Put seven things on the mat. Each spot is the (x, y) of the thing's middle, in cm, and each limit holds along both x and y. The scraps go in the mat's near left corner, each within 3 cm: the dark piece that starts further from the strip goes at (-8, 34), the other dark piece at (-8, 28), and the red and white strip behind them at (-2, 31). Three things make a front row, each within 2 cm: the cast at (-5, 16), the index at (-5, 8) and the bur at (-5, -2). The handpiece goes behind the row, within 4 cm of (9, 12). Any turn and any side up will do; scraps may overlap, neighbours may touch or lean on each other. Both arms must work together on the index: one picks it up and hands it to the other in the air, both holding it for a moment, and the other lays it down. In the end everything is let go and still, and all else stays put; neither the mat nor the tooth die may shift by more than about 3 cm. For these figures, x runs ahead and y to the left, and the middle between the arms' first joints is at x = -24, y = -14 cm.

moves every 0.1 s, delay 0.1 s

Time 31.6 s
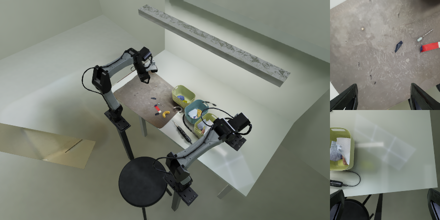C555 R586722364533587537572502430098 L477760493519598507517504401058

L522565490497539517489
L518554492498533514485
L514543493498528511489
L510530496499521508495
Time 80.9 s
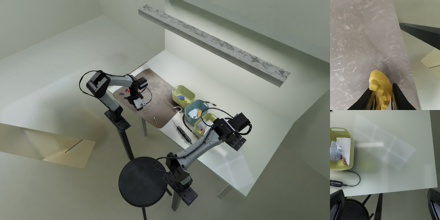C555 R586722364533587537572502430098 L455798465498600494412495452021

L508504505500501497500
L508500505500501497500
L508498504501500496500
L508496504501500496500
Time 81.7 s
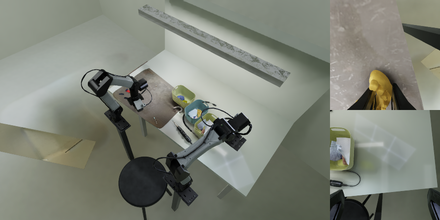C555 R586722364533587537572502430098 L455801465498600493412495452021

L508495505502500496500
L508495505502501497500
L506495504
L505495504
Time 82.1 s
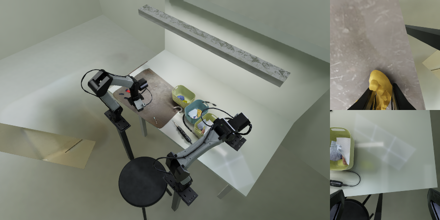C555 R586722364533587537572502430098 L456800466500600493412496452021

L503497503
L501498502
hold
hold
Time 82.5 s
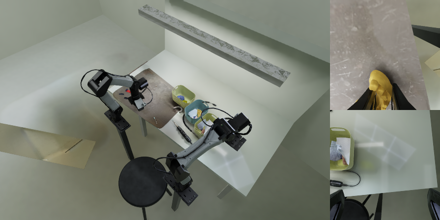C555 R586722364533587537572502430098 L457800467501600494412498453021

hold
hold
L499500500500500500522
L499500500500500500522
L499500500500500500512
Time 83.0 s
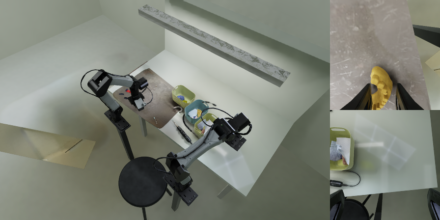C555 R586722364533587537572502430098 L458799467501600495412499453036

hold
L504485503
L508470506
L522464504499490494500
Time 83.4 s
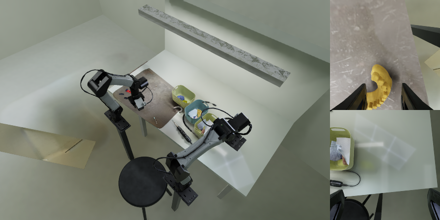C555 R586722364533587537572502430098 L458795467500600494412497453042

L532468498497480488500
L542480488492469483500
L549489483488462480500
L556495483486458479500
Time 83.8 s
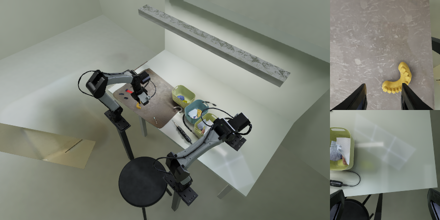C555 R586722364533587537572502430098 L469786469515599496421510439042

L556499482483456480500
L552504480480455481500
L547511479478455483500
L544515480477455485500
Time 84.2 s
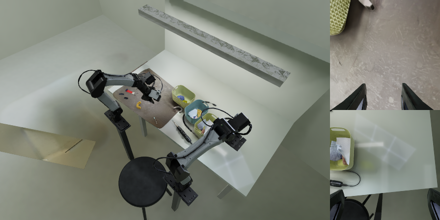C555 R586722364533587537572502430098 L492781467547588500455524414042

L543519483477454487500
L534522489479457491495
L526523495482460493495
L516523500486466496500
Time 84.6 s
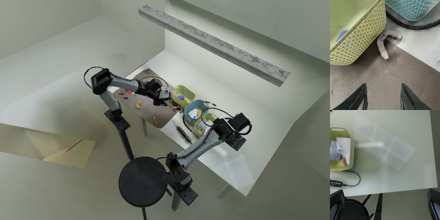C555 R586722364533587537572502430098 L512779461567574506496511401038

L509522502489472498500
L500520504493480501500
L495517504496487502500
L493515503498492503500
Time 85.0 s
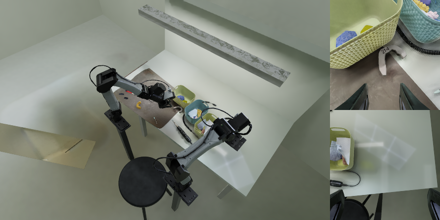C555 R586722364533587537572502430098 L516781461569572513515503401038

L493516502499495504500
L493516501499496504500
L493516500499497504500
L493513500500498503500
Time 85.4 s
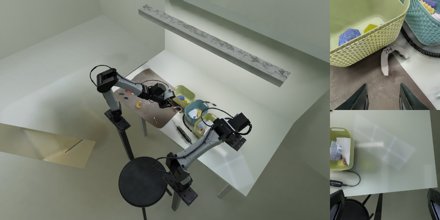C555 R586722364533587537572502430098 L515783462567572515520501402038

L495509500
L497505500
L499502500
hold
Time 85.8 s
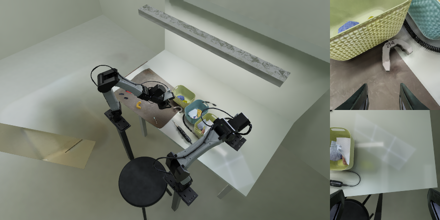C555 R586722364533587537572502430098 L514785462566573516521502402038

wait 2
L512510502500499500500
L524519506500498500500
L528525507499497501500
L533517509500497499500
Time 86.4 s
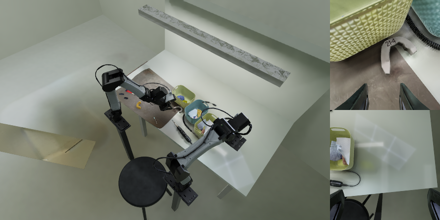C555 R586722364533587537572502430098 L517794463563576516522502402038

L531506508500498496500
L526503506501499496500
L519500504501499497500
L517499503501499497500
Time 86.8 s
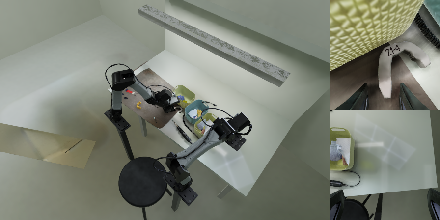C555 R586722364533587537572502430098 L524799464564575517523502403038

L512498503
L509498502
L506498502
L506498502
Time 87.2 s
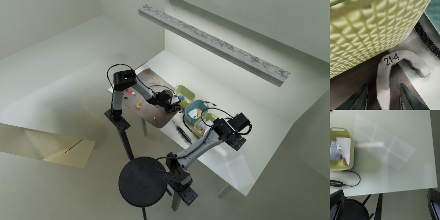C555 R586722364533587537572502430098 L525799464565574518524502403038

L507498502500500500495
L506498502500500500495
L505498501500500500494
L502498501500500500494
L502498501500500500494
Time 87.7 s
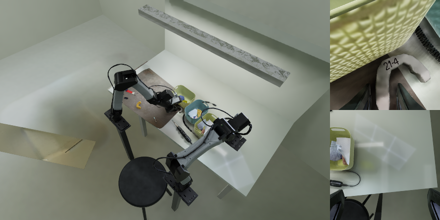C555 R586722364533587537572502430098 L526799465565574518524502403031

L501498501500500499494
L501498501500500499494
L501498501500500499494
L501498501500500499494
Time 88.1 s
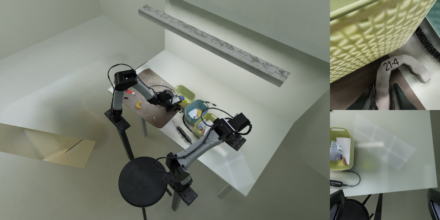C555 R586722364533587537572502430098 L526799465565574517524502403022

L501498501500500499494
L501498501500500499494
L501498500500500499494
L501499500500500499495
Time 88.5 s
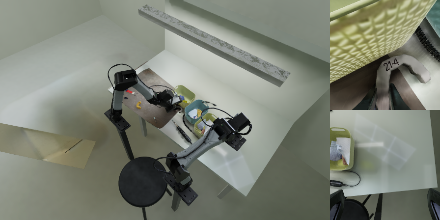C555 R586722364533587537572502430098 L526799465565574518524502403014

L501499500500500500495
L501499500500500500495
R492502509507502504492 L502484500500500500507
R484505518513504508492 L503469499
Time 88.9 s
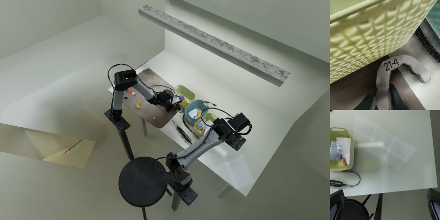C555 R586722364533587537572502430096 L526799465564574517524502403013

R471509530522507517488 L496454495497494491500
R459510540529508524492 L492441492495487480500
R452510546531509531488 L485443484489481473500
R449510548531509537491 L478456478483477471500
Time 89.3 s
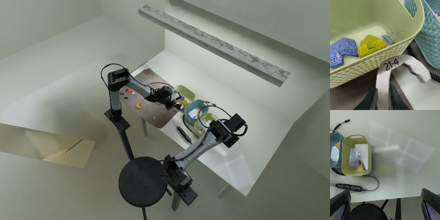C555 R580726372526581552566524429081 L526785463572567519530496405013

R448510548528508542488 L479467475477477472500
R446510547525507546491 L481470475474477471500
R445509546521504549488 L485472474470478471500
R444508544517503551492 L486475473468479471500
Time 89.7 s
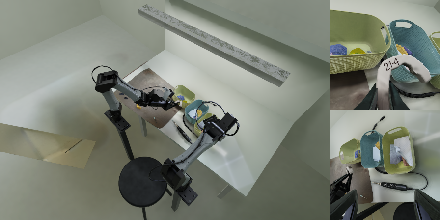C555 R565733389501566575543567440063 L522770452588541522540460417013

R444508542512500552488 L488479474466481472500
R444509541507498554491 L488481475464483473500
R446511539501495555488 L488483476463485474500
R447513537496493555492 L488486476462487475500
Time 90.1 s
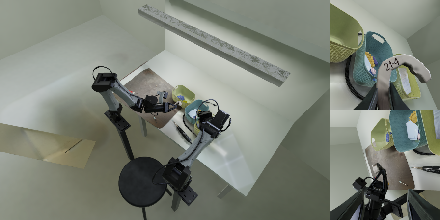C555 R553736403477550583514586452049 L521761441595521523531427440013

R452512531493492549488 L489491477462489478500
R456510525491491544491 L490497479462491481500
R465507517490492536495 L490499484467493484500
R471506512490492530500 L491500488472494487500
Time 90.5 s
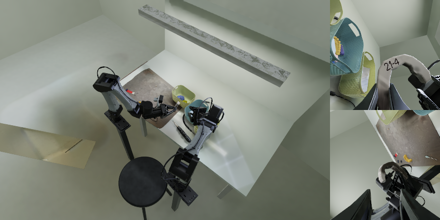C555 R540741416452536580481585451035 L520754430597504525510404476013

R480504505493494520500 L493505495482495493500
R486502500495496513500 L494507500490496498500
R490501498497497508500 L496507502496497500500
R492501498498497506500 L496506501
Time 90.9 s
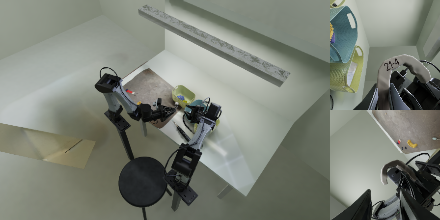C555 R536742419444531577468578446035 L519754428596500528502400495013

R493502498499497505500 L496506500
R493502499499498504500 L497505500
R494503499499498503500 L497505500
R496503499 L497505500
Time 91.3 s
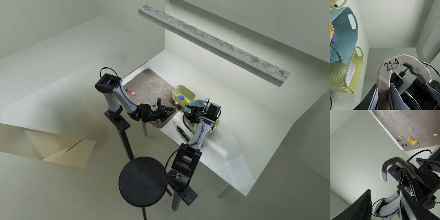C555 R534742418442529576466576445035 L519754428596500530501400496013

L497505500
L498503500
hold
hold
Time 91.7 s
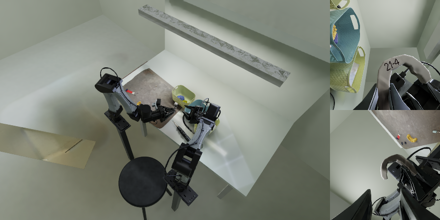C555 R533743418441529575466575444035 L518755428596501530502400496013

hold
R491502510501499499500
R481503519502498499500
R477507523500498500500
R480511522497500500500
R488512518497503500500
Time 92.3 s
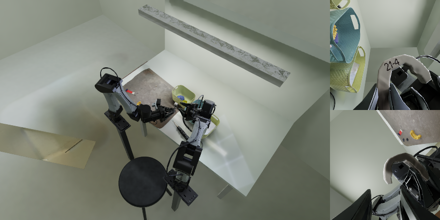C555 R525743425436526573470579446035 L518755428596501530502400496013

R492510515497504500500
R497507511497504500500
R499506510497504500500
R502504507498504499500
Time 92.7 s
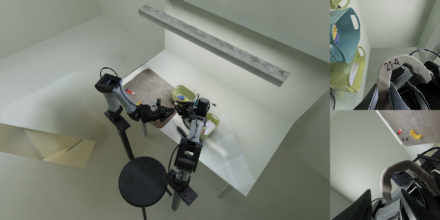C555 R522745429436526572470578445035 L518755428596501529502400496013

R503502505499503499500
R504501504499503499500
R504501503499503498500
R504500503500503498495
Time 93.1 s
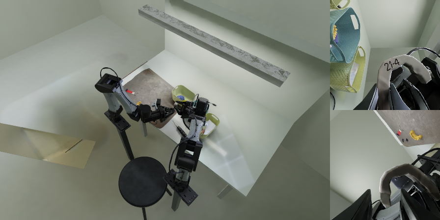C555 R522746429437527573469577444035 L518755428596501529502400496013

R503500503500502498495
R502499502500502499494
R502499502500501499494
R501499501500501499494
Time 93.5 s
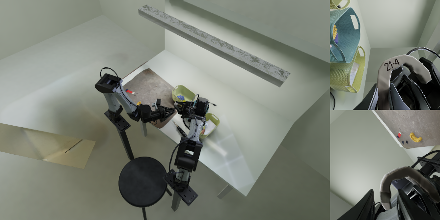C555 R522747430438528574469577445027 L518755428596501529502400496013

R501498501501500500494
R500498501501500500494
R500498500501500500494
R500498500501500500494
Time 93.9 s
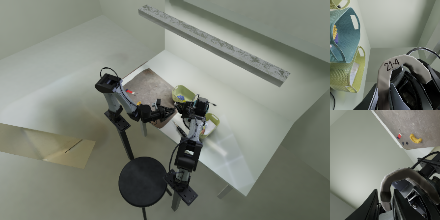C555 R522747430439528574469577445018 L518755428596501529502400496013

R500498500501500500494
R500498500501500500495
R501498500501500500495
R501498500500500500495
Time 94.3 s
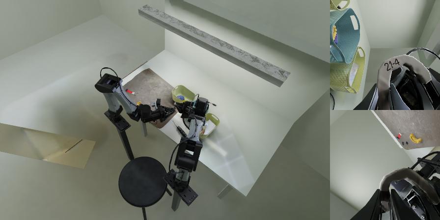C555 R522747430439528574469577445013 L518755428595501530502400496013

R501498500500500500495
R501498500501500500507
R501498500 L501501500500501500517
R501498500 L500501500500501500517
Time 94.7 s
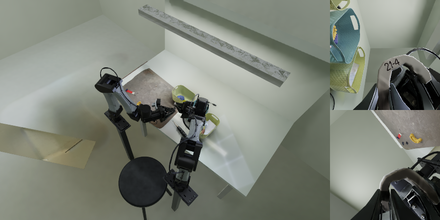C555 R522747430439528574469577445012 L518755428595501530502400496017

L500501501500500500509
L501500500
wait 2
L489499498
L476499496
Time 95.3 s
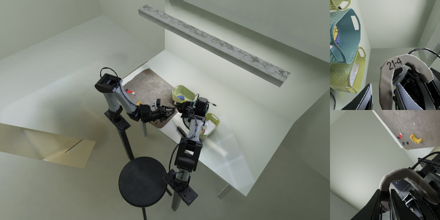C555 R522747430439528574469578445012 L518756428595501530503400495029

L463499503511496509500
L458498514521491517500
R502498495500500499500 L457496527528489522500
R505496489500499498500 L458495534530488524500
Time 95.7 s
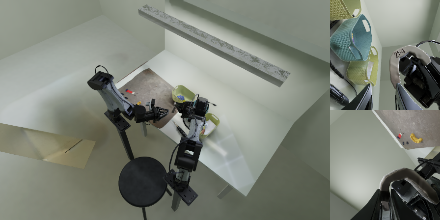C555 R522747430439528574469577445012 L506758428595512530519404480029

R494500494501498491500 L460493539528489526500
R483501501504497484500 L464487539525490526500
R465508513506494472500 L468479539520492524500
R454515521506492464500 L469480541517494525500
